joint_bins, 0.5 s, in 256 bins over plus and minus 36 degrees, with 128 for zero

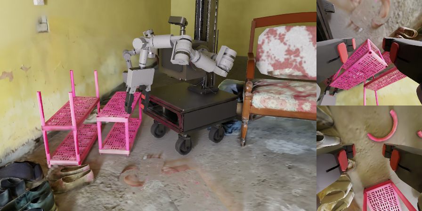R joints 7 -32 -26 -94 72 81 127, -57 -774 161, -26 -10 -96, -50 86 5, 106. L joints -30 95 22 -64 53 -73 22, 405 38 387, 10 -15 -98, 99 8 9, 106. Camera 1239 1547 1042, -52 -78 -34, -83 56 0

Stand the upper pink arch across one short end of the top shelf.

145 95 54 142 94 89 186 255 128 128 128 128 128 128 128 255
